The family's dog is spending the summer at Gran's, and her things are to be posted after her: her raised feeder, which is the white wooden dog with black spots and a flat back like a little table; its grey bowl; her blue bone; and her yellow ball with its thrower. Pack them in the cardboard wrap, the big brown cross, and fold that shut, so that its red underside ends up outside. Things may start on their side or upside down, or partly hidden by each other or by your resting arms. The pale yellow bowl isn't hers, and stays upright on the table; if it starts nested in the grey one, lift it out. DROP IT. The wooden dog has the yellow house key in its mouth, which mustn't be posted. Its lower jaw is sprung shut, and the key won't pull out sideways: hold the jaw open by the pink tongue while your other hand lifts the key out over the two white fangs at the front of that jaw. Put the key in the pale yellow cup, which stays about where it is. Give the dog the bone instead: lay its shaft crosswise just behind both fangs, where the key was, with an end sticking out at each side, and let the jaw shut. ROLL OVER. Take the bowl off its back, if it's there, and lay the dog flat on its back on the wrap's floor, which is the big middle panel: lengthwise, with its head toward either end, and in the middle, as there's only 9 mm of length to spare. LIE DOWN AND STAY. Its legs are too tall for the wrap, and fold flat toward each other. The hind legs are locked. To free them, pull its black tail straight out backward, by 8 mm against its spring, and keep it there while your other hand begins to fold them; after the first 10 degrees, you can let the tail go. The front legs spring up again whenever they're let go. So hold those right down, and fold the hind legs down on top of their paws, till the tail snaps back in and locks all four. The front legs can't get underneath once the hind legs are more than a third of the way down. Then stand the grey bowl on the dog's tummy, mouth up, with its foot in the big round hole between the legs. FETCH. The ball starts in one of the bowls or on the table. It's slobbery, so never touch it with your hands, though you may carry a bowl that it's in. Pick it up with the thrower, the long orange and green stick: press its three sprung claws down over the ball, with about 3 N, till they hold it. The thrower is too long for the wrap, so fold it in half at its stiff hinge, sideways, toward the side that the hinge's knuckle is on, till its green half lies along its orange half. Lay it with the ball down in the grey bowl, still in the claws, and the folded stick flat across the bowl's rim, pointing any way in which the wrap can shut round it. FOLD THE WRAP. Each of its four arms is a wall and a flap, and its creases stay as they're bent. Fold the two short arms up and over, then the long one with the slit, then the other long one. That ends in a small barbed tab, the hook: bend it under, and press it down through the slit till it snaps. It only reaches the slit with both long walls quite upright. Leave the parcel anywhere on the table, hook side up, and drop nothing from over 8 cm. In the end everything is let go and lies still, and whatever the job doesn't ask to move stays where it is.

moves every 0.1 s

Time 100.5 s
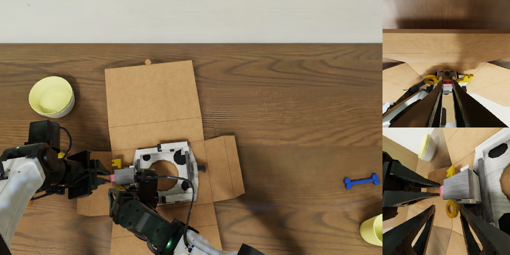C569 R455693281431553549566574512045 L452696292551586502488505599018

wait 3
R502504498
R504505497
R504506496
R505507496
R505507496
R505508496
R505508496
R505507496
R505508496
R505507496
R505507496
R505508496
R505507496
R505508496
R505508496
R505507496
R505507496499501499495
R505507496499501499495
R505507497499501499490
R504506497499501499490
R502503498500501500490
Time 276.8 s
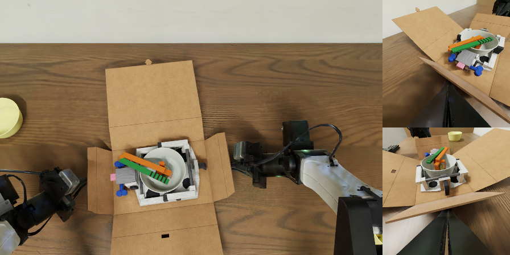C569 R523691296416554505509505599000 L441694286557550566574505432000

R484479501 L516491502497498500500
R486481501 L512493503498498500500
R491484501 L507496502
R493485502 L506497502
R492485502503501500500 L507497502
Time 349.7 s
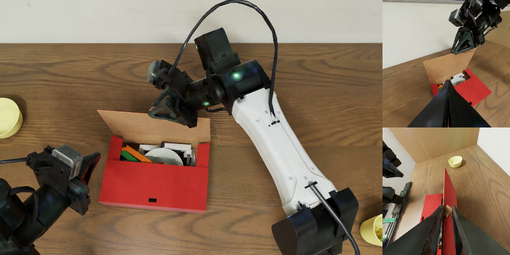C569 R480646315419557489506527596018 L460645289543537583589499454000

R499490497
R499491497
R500493497
R500494498
R500495498
R500495498
R500495498
R500495498500499502507
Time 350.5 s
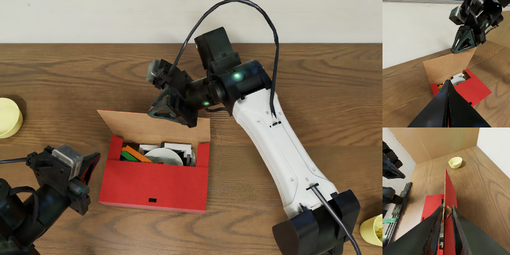C569 R480645315418557490506526596017 L460645289543537583589499454000

R500495498
R500496498
R500496498500500501507
R500497499
R501497499
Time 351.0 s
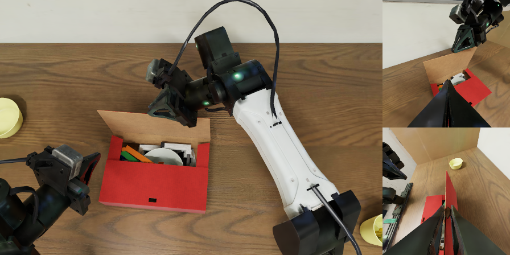C569 R479644314418556489505526596013 L460645289543537583589499454000

R501498499500500500507
hold
hold
R501499499500500500507
hold
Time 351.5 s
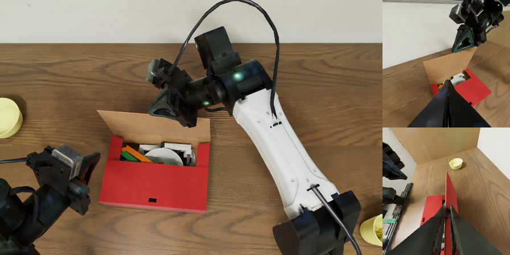C569 R479644314418556489505526596008 L460645289543537583589499454000

hold
R501499499500500500507
hold
hold
R501501500499500500507
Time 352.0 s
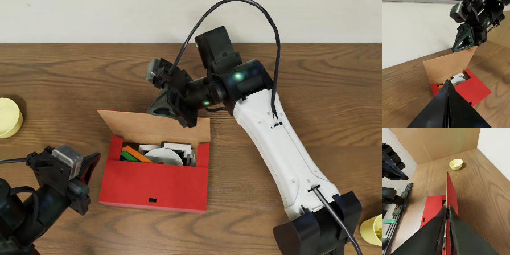C569 R479643314417555489505525597005 L460645289543537583589499454000

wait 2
R501502500
hold
R501502500
R501502499508500499500
R501502498517501498500
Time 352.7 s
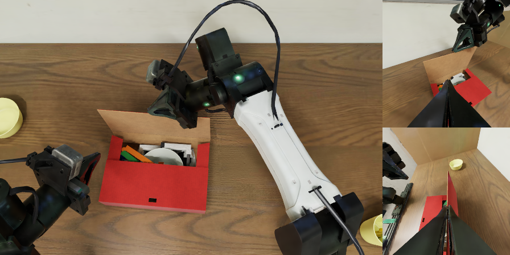C569 R479644314417555491504522597003 L460645289543537583589499454000

R501501498523501497500
R501500498525501496500
R501501499525501496500
R501502499526501496500
R501503500526501495500
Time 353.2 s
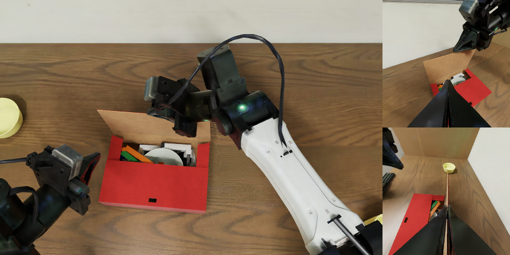C569 R479643312417555511505488599003 L460645289543537583589499454000

R501504500526501495500
R501504501526501495500
R501505501526502495500
R502506502525502495500
R503507503525503494500
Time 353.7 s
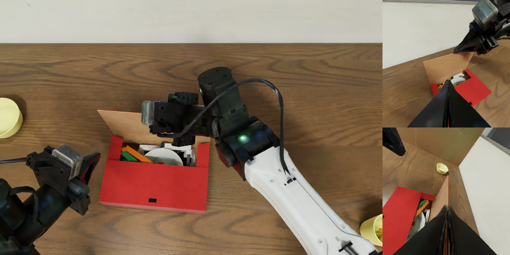C569 R479642310418550527504458590003 L460645289543537583589499454000

R503508505525503494500
R503508505526504494500
R504509505526504494500
R504508506526505494500
R504508506526505494500
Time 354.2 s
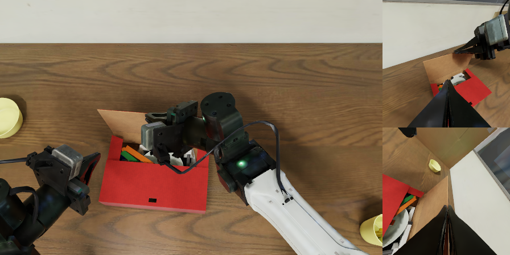C569 R478643309418539543503429570003 L460645289543537583589499454000

R504508507526505494500
R503507506526505495500
R503507506525505495500
R503506506517505495500
R503505507509504496500
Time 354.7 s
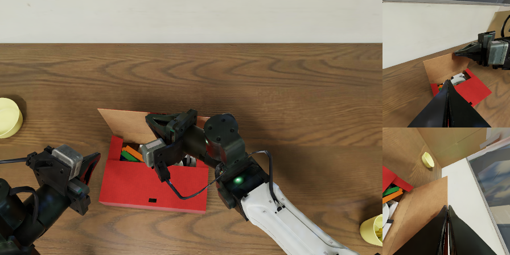C569 R478645308419525554501410544003 L460645289543537583589499454000

R503504507505504497500
R503504507503504498500
R503504507502504498500
R503504507502504499500
R503504507502504499500
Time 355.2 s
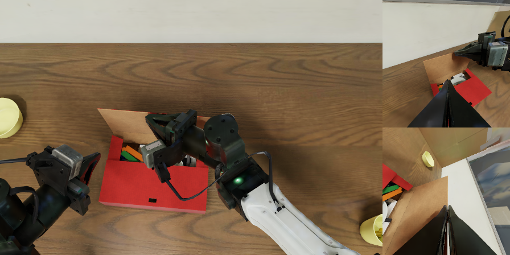C569 R478645308420525554500409541003 L460645289543537583589499454000

R503504507501504499500
R503504507501504499500
R503504507501504499500
R503504507501504499500
R502504507501504499500
R503504507501504499500
R503504507501504499500
R503504507501504499500
R503503505501504499531
R502502502501504499531
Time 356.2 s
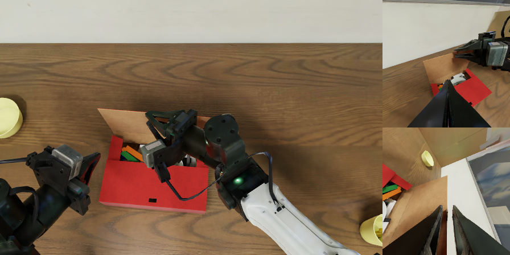C569 R479645308420524555500409541026 L460645289543537583589499454000

R502503502501504499514
R502501502501503499500
R505497492501503499500
R509493482501503499500
R516494479496503502500
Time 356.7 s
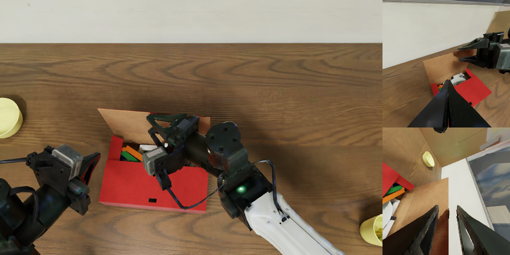C569 R480643304420524556500408540033 L460645289543537583589499454000

R523499482491503505500
R528510490484504508500 L511498511501494500500
R530518496479504510500 L521495521503488499500
R522516501482503508500 L517499521501487499500
R521514500481501510500 L511506525497480498500
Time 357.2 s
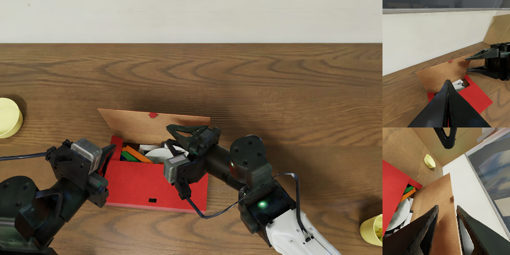C569 R489645299421526555509415553033 L468641292543532585589502454000

R523512498481501512500 L512505530498477498500
R520511498483501510500 L509502526499480498500
R520511497482501510500 L507497528501477498500
R523512497481500512500 L511491531503475498500
R520511498483501510500 L509492526502479498500
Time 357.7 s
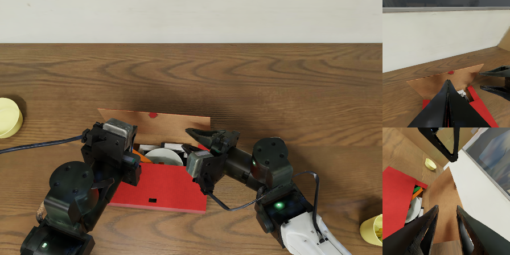C569 R498648299419527552520429567033 L477642303527531591596502471000

R520512497482500510500 L507494527502478498500
R522512497481500511500 L511492529504477498500
R519511498483500510500 L511493524503481498500
R519512499481500511500 L505498525502483499500
R521513501479500513500 L502497529503485498500
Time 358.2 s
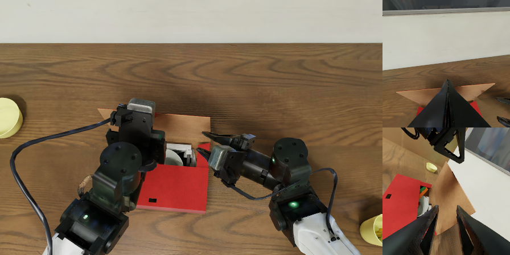C569 R508651299417527548530448580033 L484641315507529595600502492000

R525517506476501514500 L501503528503489498500
R523521509474500514500 L501512520501493499500
R520525513472500514500 L499516510500495499500
R517522515474500514500 L500516505500496499500
R512514513480500511500 L499515502500497499500
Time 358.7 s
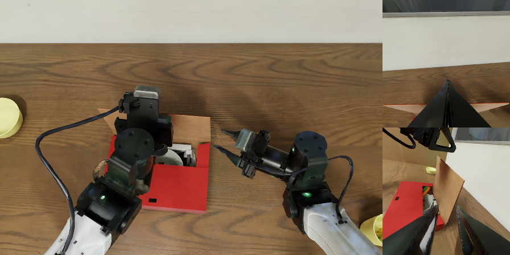C569 R517657303414526544538475589033 L485642322503526597600501497000

R510507514484500510500 L498520500498497500500
R509503515487500509500 L498524498496497501500
R509504516488500508500 L498524498496497501500
R508505515489500507500 L498522498497497501500
R507504514491500506500 L498521498497497501500
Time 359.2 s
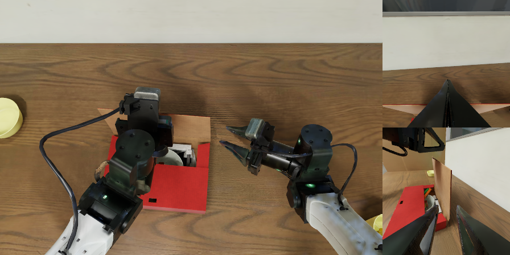C569 R520660306412524540540496591033 L485643322502525597600500498000

R506502512493500505500 L498521497497498501500
R504502510495500503500 L498522497497498501500
R503501509497500502500 L499524497497498501500
R503501509 L499524497497498501500
R503502509 L499523497496498501500
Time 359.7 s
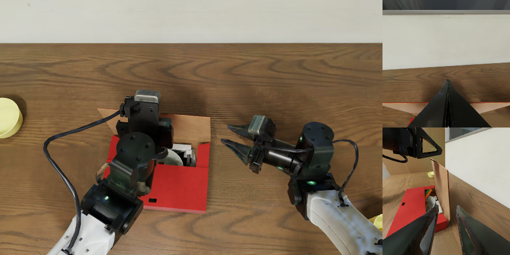C569 R521660307411523539540500592033 L485645322502524597600500498000

R503502510 L499520497496498501500
R503502510 L499518498497498501500
R502503507 L499517498497498501500
R502503505 L499518497497498501500
R502503505 L499518497497498501500
R502502505 L499518497497498501500
R502502505 L499517498497498501500
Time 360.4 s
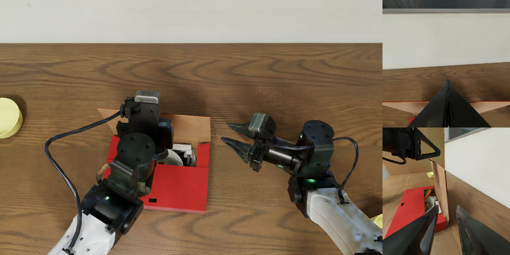C569 R521660308411523539540500592033 L485646322502525597600500498000

R502502505 L499517498497498501500
R502502505 L498514498497498501500
R502502505 L498511498497498501500
R502502504 L499511498497498501500
R501501503 L499511498498498501500
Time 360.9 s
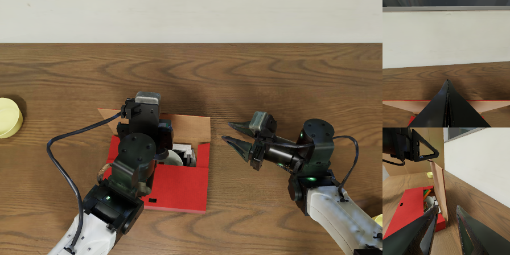C569 R522660309411523539541501591033 L484647322501525597600500498000

L498511498498498501500
L498511498498498501500
L499511498498498501500
L499511498497498501500
L499511498
L499511498
L500511498
L499511498497499502500
L499511498496500503500
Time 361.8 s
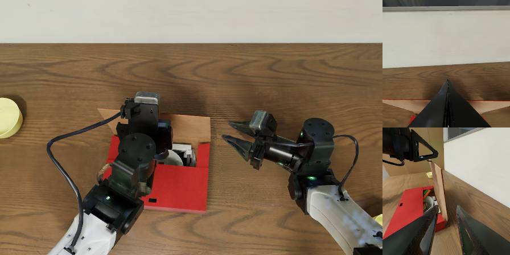C569 R522660309411523539541501591033 L484648322501526597600501499000

L499511498496500502500
L500508498497500502500
L501506498
L501506498
L501505498
L502505498
L502505498
L501505498
L501505498
L501505498
L501505498
L501505498
L502505498
L501505499
L500505499
L497487495503500498500
L495469491507500496500
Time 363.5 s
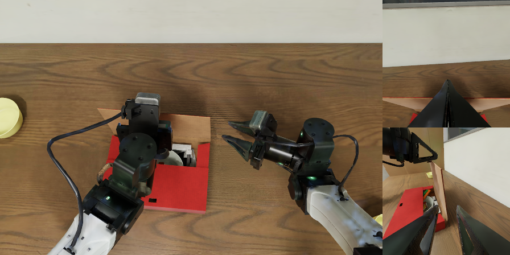C569 R522660309411523539541501591033 L483648321500527596600501499000

L492462491503500496500
L491461493497500496500
L493468503490501497500
L493469510488500496500
L495475513486500495500
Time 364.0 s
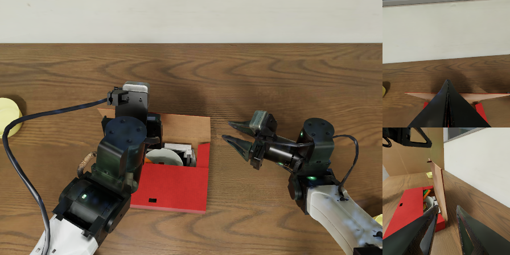C569 R522660309411523539541501591033 L479642318498540591600504500000

L498486514483501496500
L500495515481501497500
L501496515482501497500
L503495516482501496500
L503497515482500497500
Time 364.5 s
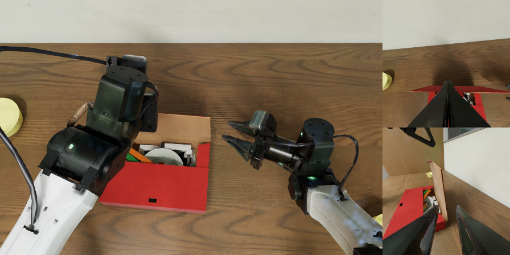C569 R522660309411523539541501591033 L477642320496570571600507498000

L503499516482500497500
L503502516482500497500
L503508516482500497500
L503513516482499498500
L504519514488499498500
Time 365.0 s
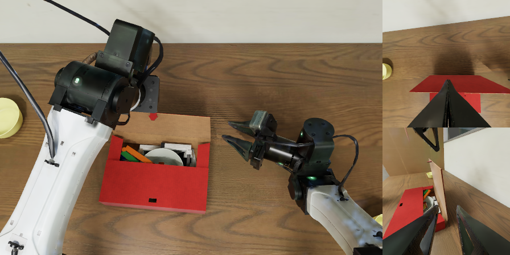C569 R522660309411523539541501591033 L477647321494589546599509495000

L503521513495499497500
L501519507498499497500
L499514504498499498500
L498514501
L498512502
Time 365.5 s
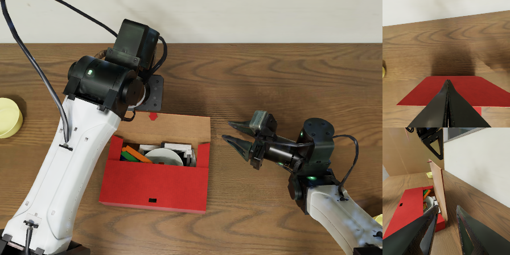C569 R522660309411523539541501591033 L478653323495590542600508494000

L498514502
L498510501
L497506501
L497504500502498498500
L497502500502498498500
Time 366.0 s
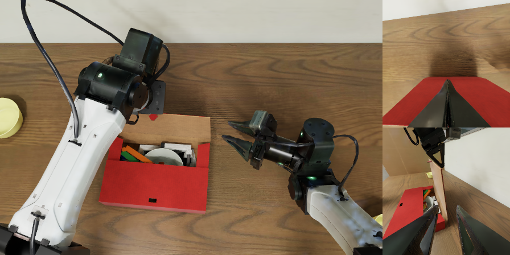C569 R522660309411523539541501591033 L478660324495591540600508494000

L497497499502498497500
L497492499503498497500
L497492499503498497500
L497492499502499498500
L497492499
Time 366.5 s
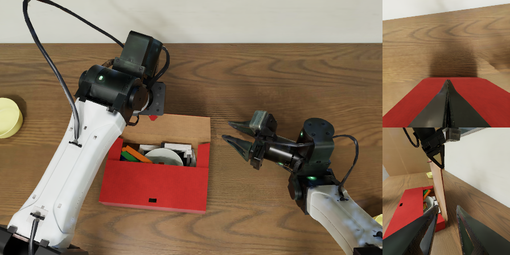C569 R522660309411523539541501591033 L478661324495591541600508494000

L497492499
L497492499502499498500
L497492499502499498500
L497492499
L497492499
L497492499
L497492499
L497492499
L497493499
L498495500
L500498501
hold
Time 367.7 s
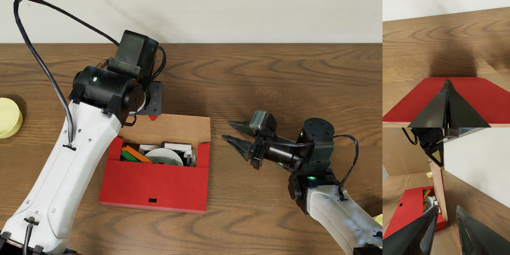C569 R522660309411523539541501591033 L477659324496591542600507495000

hold
R503506489499500498500 L500499490
R506512479498500497500 L499498480
R508515470499500495500 L499495471
R508514464501499494500 L500495468
R508512463502498493500 L500501469
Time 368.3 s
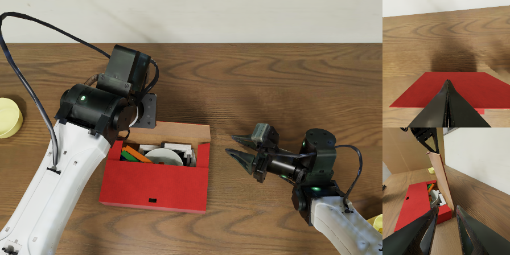C569 R524666301412530538541507591033 L475657315497590544600505496000

R508514464503498493500 L503508469
R507515464504498493500 L503513468
R506517464503498493500 L503515468
R505518465502498493500 L502517469
R505518467503498493500 L502518470
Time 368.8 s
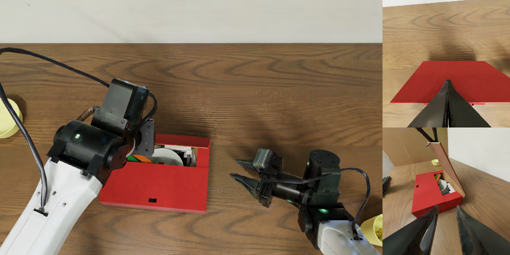C569 R527672289414537535540507591033 L475660303498590544600504496000

R504519469503499494500 L501521470497499502500
R503521471502499494500 L501523471497499502500
R502523472501500493500 L501524473
R502524473501500493500 L501525473
R502524472501500493500 L501526474
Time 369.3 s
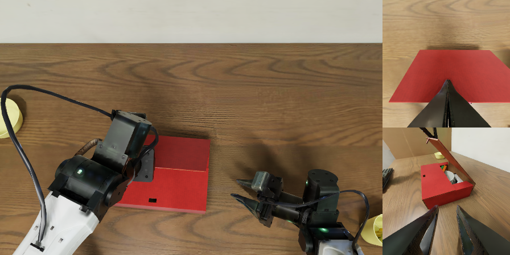C569 R527678279415541534539505592033 L475667293498590544600504496000

R502525472500500493500 L500528475
R501525472500500493500 L500529476
R501524473501500493500 L500530477497500502500
R500518479501499494500 L500524482497500502500
R500515482502499495500 L500521484497500502500
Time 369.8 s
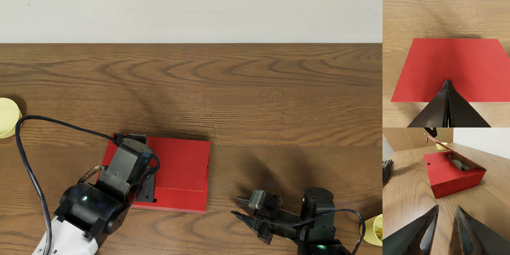C569 R528687270418547533540506591033 L474676284499590544600503497000

R500514483502499495500 L500520487497500502500
R499516481501499495500 L500521487497500503500
R499513484502499496500 L500520488497500503500
R499509487502499496500 L500515490497500503500
R499507490502499497500 L500513491497500503500
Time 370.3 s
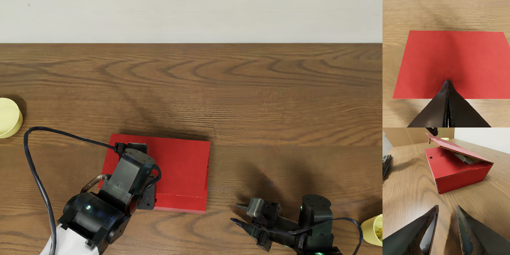C569 R528690267419549533540505591033 L474680282499590544600503497000

R499505492502499497500 L500514492498500503500
R500506491 L499516491498501503500
R499506491 L499517491497501503500
R499506491 L499516491497501503500
R499506491 L500513492497501503500
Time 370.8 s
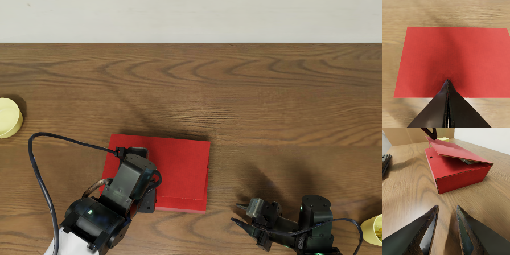C569 R528690267420550533540504591033 L474682280499590544600503497000

R499506492 L500511493497500503500
R499505492 L500509494497500502500
R499505491 L500509495497500502500
R499505491 L500509495497501503500
R499505491 L500509495497501503500
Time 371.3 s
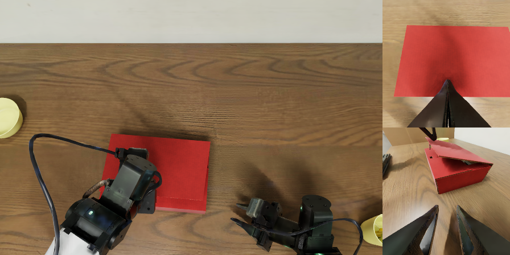C569 R528690267420549533540504591033 L474683280499590544600503497000

R499506491 L500509495497501503500
R499506491 L500509495497501503500
R500505494 L500509495497501503500
R500504495 L500509495497501502500
R499503495 L499508496497500502500
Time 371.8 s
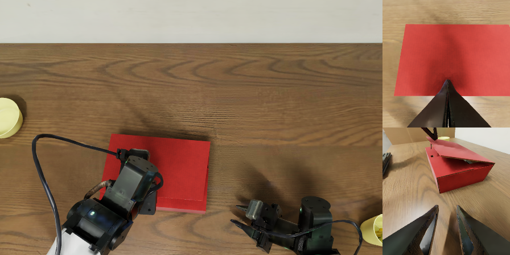C569 R528690266420550533540503592033 L474683279498590544600504496000

R500504495 L499506497
R500504495 L499505497
R500504495 L499505498
R500504495 L499505498
R500503495 L499505498
R500502496 L499505498
R499501498 L499505498
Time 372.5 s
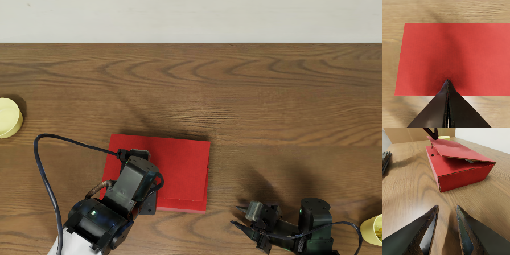C569 R528691265420550533540503592033 L474684279498590543600504496000

R499502498 L499504498
R499502498 L500502499
R500501498
R500501498
R500501498
R500501498
R500501498
R500501498
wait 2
